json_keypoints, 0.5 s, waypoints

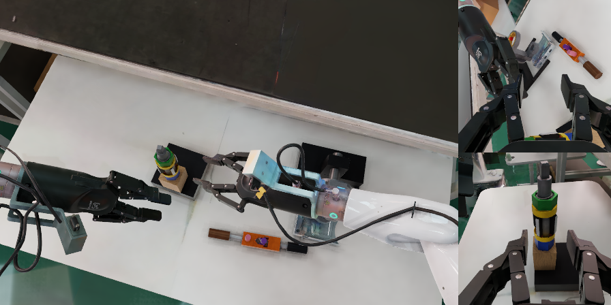R 444 101 219, 15 93 -33, 99 -16 -3, 45. L 348 160 249, 11 -88 -47, -52 35 -78, 46. Camera 232 5 931, 34 7 -94, 20 -98 0
{"right": {"points": [426.3, -11.2, 258.9, 412.0, 106.0, 220.1, 475.8, 95.3, 218.2]}, "left": {"points": [335.3, 265.1, 305.4, 330.9, 171.3, 223.9, 365.1, 148.2, 275.0]}}

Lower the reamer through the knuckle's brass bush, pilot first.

{"right": {"points": [446.5, 24.8, 307.1, 421.7, 136.6, 259.1, 485.0, 132.7, 259.4]}, "left": {"points": [308.1, 206.7, 248.0, 321.5, 87.7, 215.0, 370.5, 99.5, 255.5]}}
